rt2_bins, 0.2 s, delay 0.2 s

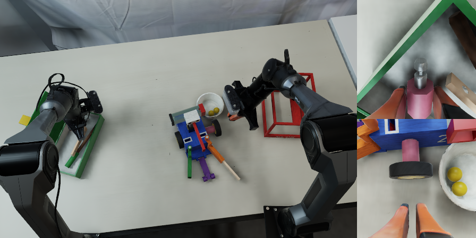R 326 -186 80, -11 43 -90, 99 11 -7, 0. L 395 328 26, 8 22 -97, -95 -29 -14, 22. Camera 9 -5 867, 39 -1 -92, -12 -99 -4

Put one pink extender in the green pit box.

0 128 128 128 128 128 128 255 128 129 128 128 128 129 166
